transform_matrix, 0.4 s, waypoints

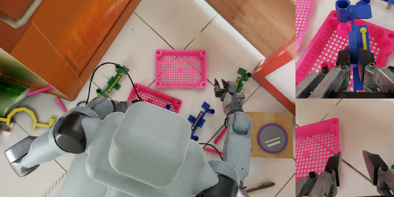R 451 -184 112, 64 39 -66, 33 -92 -22, 34. L 202 55 117, 31 -63 -71, -90 -44 0, 10. Camera 1 -3 1792, 15 6 -99, 37 -93 0
right matrix: 0.693 0.330 0.641 0.451 0.079 -0.918 0.388 -0.184 0.717 -0.218 -0.663 0.112; gripper: 0.034
left matrix: 0.308 -0.899 0.312 0.202 -0.639 -0.438 -0.632 0.055 0.705 -0.005 -0.709 0.117; gripper: 0.010

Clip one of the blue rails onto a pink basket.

right matrix: 0.715 0.334 0.614 0.456 0.067 -0.908 0.415 -0.158 0.696 -0.255 -0.671 0.086; gripper: 0.033
left matrix: 0.373 -0.848 0.376 0.193 -0.599 -0.530 -0.600 0.049 0.709 -0.001 -0.706 0.119; gripper: 0.000
